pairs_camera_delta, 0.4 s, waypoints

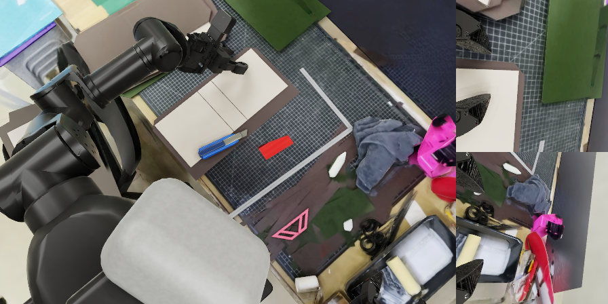R 377 285 777, 47 -52 72, 82 55 -14, 92. L 34 -289 1112, 54 -17 83, 66 70 -28, 59. Camera 1024, 0 -24 -97

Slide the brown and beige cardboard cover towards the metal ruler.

L: position x=+12 y=+21 z=-5 rotation rx=-0.4 ry=+0.2 rz=+0.4 grip=-1
